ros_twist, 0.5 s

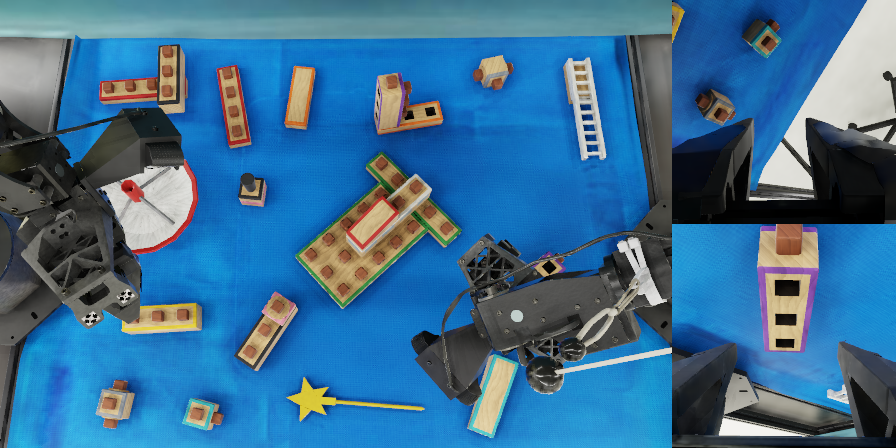R -30 -218 84, 31 -37 -88, 75 66 -1, 55. L -75 201 246, -40 -28 -87, -70 -52 49, 27. Camera -174 -5 791, 30 2 -95, 2 -100 -2

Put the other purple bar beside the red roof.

right_twist: {linear: {x: 0.003, y: -0.003, z: -0.008}, angular: {x: 0.00, y: 0.00, z: 0.00}}
right_gripper: {position: 0.055}
left_twist: {linear: {x: 0.000, y: 0.000, z: 0.000}, angular: {x: 0.00, y: 0.00, z: 0.00}}
left_gripper: {position: 0.027}
